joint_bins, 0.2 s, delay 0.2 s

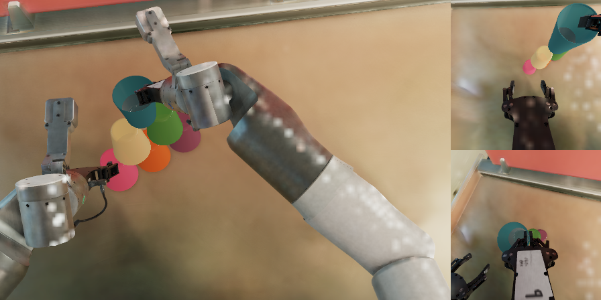R joints 81 -4 -62 -45 96 51 -37, 674 88 252, 61 34 -72, 36 -92 -14, 6. L joints -80 52 76 -102 -134 40 67, 541 218 220, 59 0 -81, -4 -100 -2, 69. Camera 177 32 974, 43 -7 -90, -16 -99 0

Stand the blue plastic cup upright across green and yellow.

128 128 128 127 128 128 127 80 128 128 128 128 128 128 128 255
